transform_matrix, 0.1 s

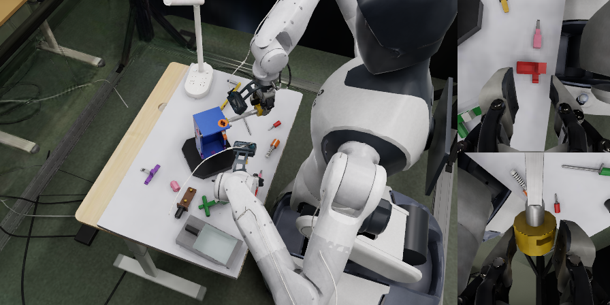R 297 -64 231, 1 0 -100, 70 -71 1, 40. L 263 131 117, -1 -62 -79, -98 -15 13, 35. Camera 110 743 1244, 19 -51 -84, -94 -35 0
right matrix: 0.714 0.701 0.005 0.297 0.701 -0.714 -0.002 -0.064 0.003 0.005 -1.000 0.231; gripper: 0.040
left matrix: 0.202 -0.979 -0.012 0.263 -0.772 -0.152 -0.617 0.131 0.603 0.133 -0.787 0.117; gripper: 0.035

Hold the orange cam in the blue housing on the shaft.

right gripper: 0.000
left matrix: 0.157 -0.988 -0.003 0.256 -0.802 -0.126 -0.584 0.132 0.576 0.094 -0.812 0.114; gripper: 0.036
